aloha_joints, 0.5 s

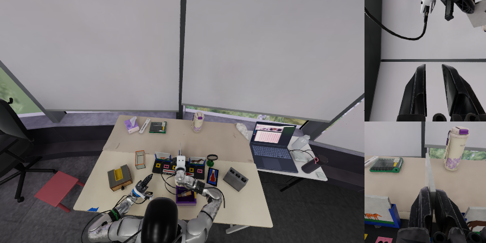R joints -73 -46 66 -16 85 7 -68, 404 -37 195, 98 9 -20, 10 -100 0, 5. L joints 2 62 -28 -27 59 12 48, 253 117 204, 65 -57 50, 58 -5 -82, 19. Camera -56 -62 1019, 67 3 -74, 8 -100 3
[0.036, 1.075, -0.481, -0.473, 1.028, 0.216, 0.845, 0.23, -1.269, -0.797, 1.148, -0.272, 1.487, 0.129, -1.193, 0.06]

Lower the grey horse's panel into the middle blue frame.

[0.036, 1.075, -0.481, -0.473, 1.028, 0.216, 0.845, 0.23, -1.191, -0.780, 1.189, -0.276, 1.347, 0.052, -1.190, 0.00]
